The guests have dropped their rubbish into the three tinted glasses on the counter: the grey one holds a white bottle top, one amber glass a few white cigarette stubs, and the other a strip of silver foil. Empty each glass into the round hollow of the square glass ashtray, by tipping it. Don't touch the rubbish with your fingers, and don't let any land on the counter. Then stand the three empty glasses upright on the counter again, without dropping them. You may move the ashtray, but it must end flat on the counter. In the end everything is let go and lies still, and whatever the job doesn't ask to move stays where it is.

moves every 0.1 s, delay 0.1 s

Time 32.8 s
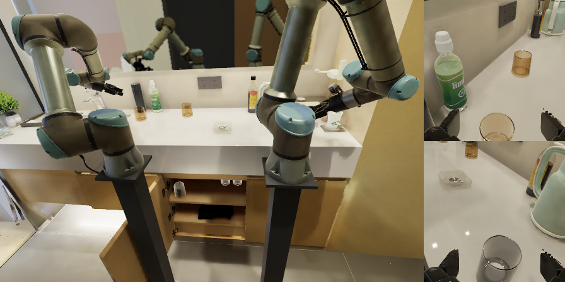C529 R611606490445555563569487571088 L350590584580550533539500408088

R497526509497511511500
R496518508498508507500
R496513506498505505500
R497506503499502503500
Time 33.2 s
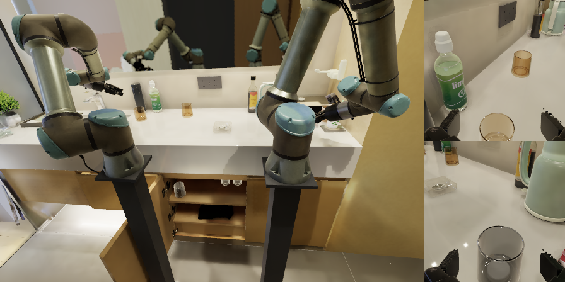C529 R610614493447551568579499562088 L350590584580550533538500408088

R499502501
hold
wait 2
R499505504
R497510508
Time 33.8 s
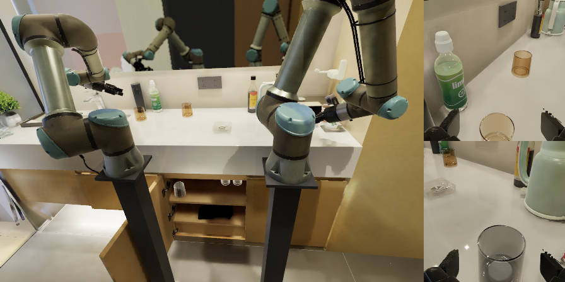C529 R610616493447550568579500561088 L350590584580550533538500408088

R493517514
R490521517
R487523520
R485523520
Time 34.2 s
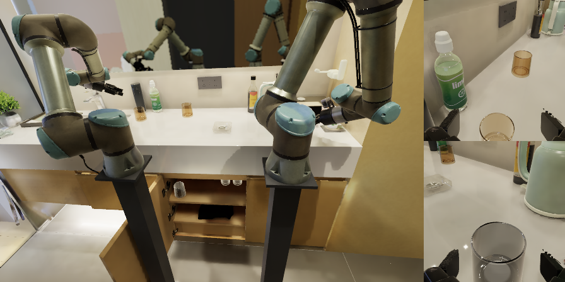C529 R608622498447550568579500561088 L350590584580550533538500408088

R486519517
R488515514
R492510509
R493508507
